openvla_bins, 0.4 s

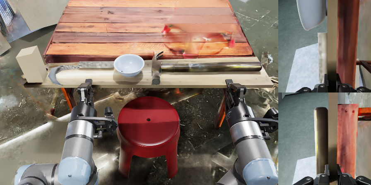R 293 -27 756, 1 -75 67, 1 67 75, 14. L -164 -28 765, -2 -75 66, 1 66 75, 14. Camera 1119, -1 -66 -75

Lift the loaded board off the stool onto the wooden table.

128 113 139 128 129 129 1 128 113 139 128 128 128 0
